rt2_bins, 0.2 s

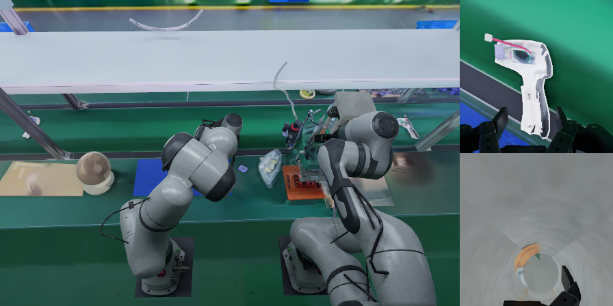R 343 -361 390, 46 -1 -89, -1 -100 1, 88. L 527 46 36, 22 13 -97, 51 -86 0, 66. Camera -200 38 1215, 51 -2 -86, -1 -100 2

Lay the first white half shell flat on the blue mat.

0 128 128 128 128 128 128 0 129 127 122 128 128 128 64
